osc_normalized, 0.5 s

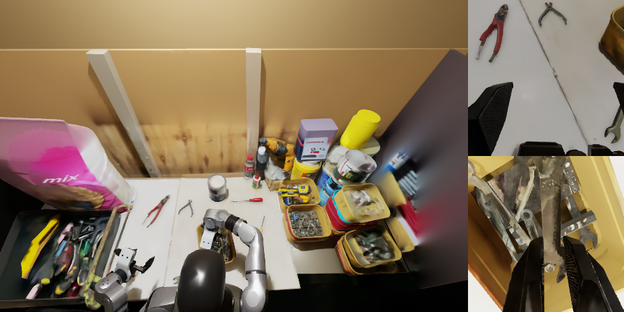R 254 29 110, -18 3 -98, 21 98 -1, 14. L 160 291 187, 76 -27 -59, -31 -95 4, 82. Camera -50 -61 1051, 66 0 -75, 3 -100 2

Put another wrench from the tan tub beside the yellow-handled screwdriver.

[-0.001, -0.357, -0.003, 0.001, 0.014, 0.037, 1.00, 0.000, 0.000, 0.000, 0.000, 0.000, 0.000, -1.00]
